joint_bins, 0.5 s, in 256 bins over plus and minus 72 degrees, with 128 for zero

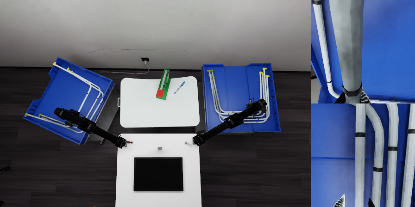R joints -61 156 137 -56 6 26, 252 -816 43, 0 -28 -96, -100 -2 0, 25. L joints 63 136 116 -67 21 -92, 265 694 114, 24 -10 -96, 42 91 1, 13. Camera 6 3 1712, 20 1 -98, -3 -100 -2

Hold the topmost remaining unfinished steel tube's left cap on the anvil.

128 129 129 128 128 128 75 128 131 120 140 129 128 0
